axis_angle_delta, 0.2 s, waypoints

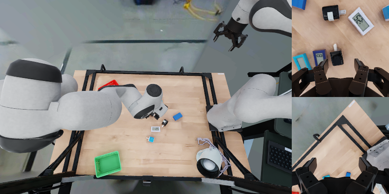R 296 -375 397, 0 0 -100, -70 -71 0, 85. L 20 -12 75, 1 0 -100, -76 64 -1, 55. Camera -258 30 930, 41 -1 -91, 2 -100 2

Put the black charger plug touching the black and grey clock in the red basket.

right position: 0.0 0.0 0.0
left position: 0.7 -0.5 -1.0; rotation: -0.01 0.13 0.99 4.5; gripper: 4.6
